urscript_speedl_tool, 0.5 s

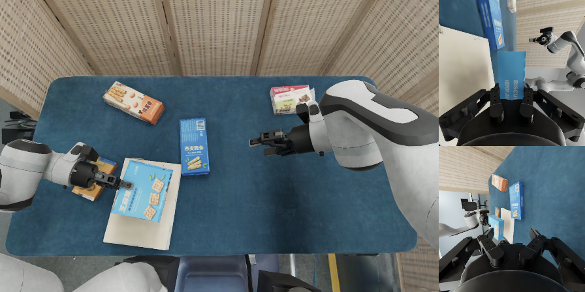R 124 662 243, -80 59 2, 59 80 -1, 85. L -268 746 145, 95 21 -23, 21 -98 -4, 45. Camera 873, 1 94 35, 100 -1 0

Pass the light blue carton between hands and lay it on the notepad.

speedl(in_tool([0.000, -0.001, 0.000, 0.00, -0.01, 0.00]), a=5) # right
rq_move(1) # right
speedl(in_tool([-0.016, -0.058, 0.002, 0.15, -0.03, 0.01]), a=5) # left
rq_move(121) # left
